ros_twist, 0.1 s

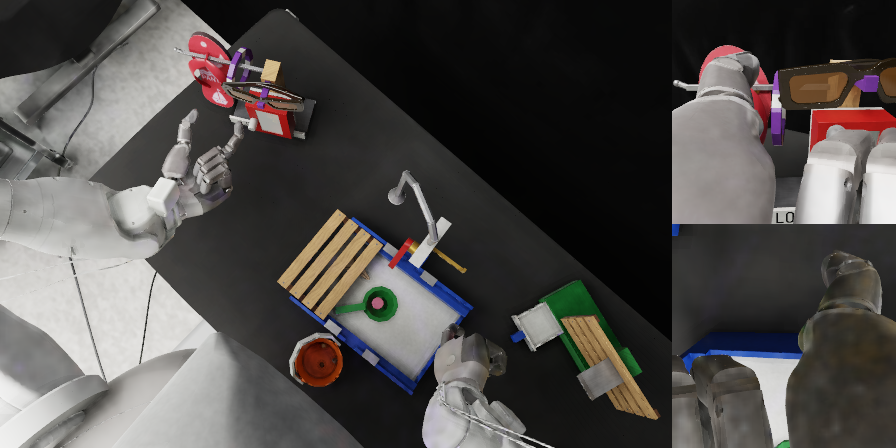R 386 -186 87, 34 -44 -83, -71 -70 8, 91, tips -58 -48 198, -55 -154 196, -19 -80 96, 0 -82 92, 20 -87 81. L 378 413 196, 84 31 44, 54 -56 -63, 69, tips -52 62 200, -51 143 200, -17 78 100, 1 80 93, 21 83 84. Camera 261 25 998, 15 14 -98, 68 -73 0

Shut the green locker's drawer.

right_twist: {linear: {x: 0.022, y: -0.053, z: -0.005}, angular: {x: -0.12, y: 0.03, z: -0.03}}
right_gripper: {position: 0.094}
right_thumb: {thumb_x: 0.000, thumb_y: 0.000, thumb_z: 0.000}
right_index: {index_x: 0.000, index_y: 0.000, index_z: 0.000}
right_middle: {middle_x: 0.000, middle_y: 0.000, middle_z: 0.000}
right_ring: {ring_x: 0.000, ring_y: 0.000, ring_z: 0.000}
right_little: {little_x: 0.000, little_y: 0.000, little_z: 0.000}
left_twist: {linear: {x: 0.000, y: 0.000, z: 0.000}, angular: {x: 0.00, y: 0.00, z: 0.00}}
left_gripper: {position: 0.071}
left_thumb: {thumb_x: 0.000, thumb_y: 0.000, thumb_z: 0.000}
left_index: {index_x: 0.000, index_y: 0.000, index_z: 0.000}
left_middle: {middle_x: 0.000, middle_y: 0.000, middle_z: 0.000}
left_ring: {ring_x: 0.000, ring_y: 0.000, ring_z: 0.000}
left_little: {little_x: 0.000, little_y: 0.000, little_z: 0.000}
